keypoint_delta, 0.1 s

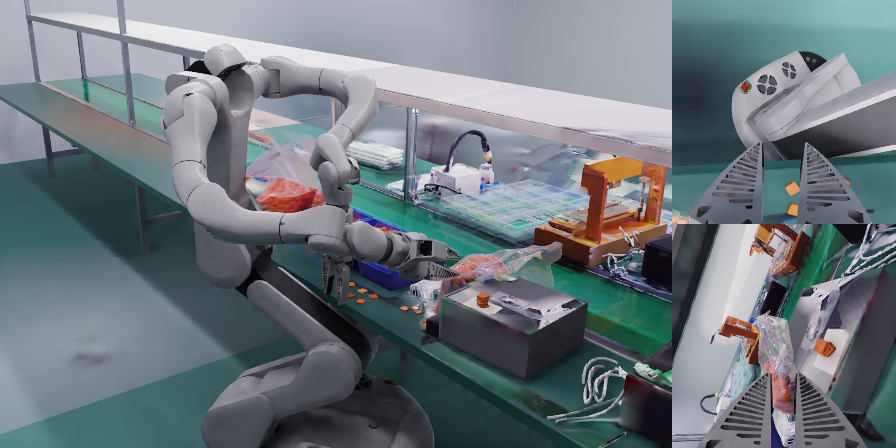R 270 654 1514, 72 41 57, -6 84 -53, 31. L -3 807 1683, -2 99 10, -56 -10 82, 52. Camera 869, 0 34 94, 100 0 0

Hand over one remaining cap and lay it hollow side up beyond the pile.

R499503503500497504499504500 L511503567538503497524493502
